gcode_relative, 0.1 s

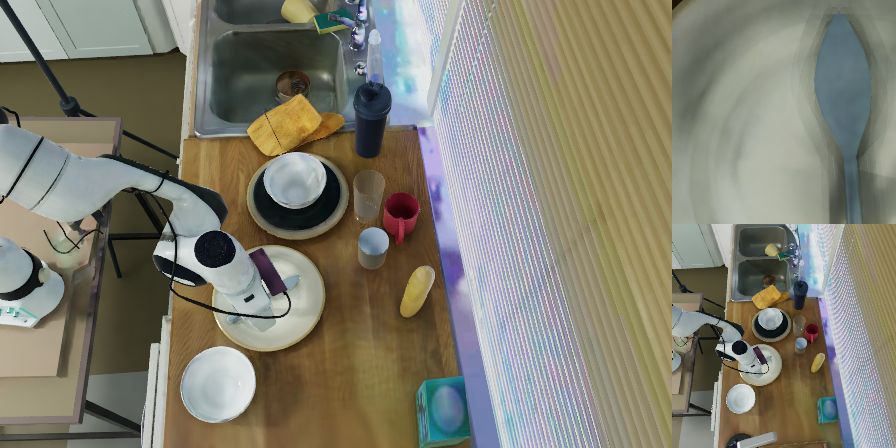R 567 -127 32, 7 6 -100, 48 -88 -2, 23. Camera 715 -569 1207, 4 47 -88, 100 -8 0

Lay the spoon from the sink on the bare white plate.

G91 G1 X0.0 Y0.0 Z0.0 A0.0 B0.0 C0.0 S42.0
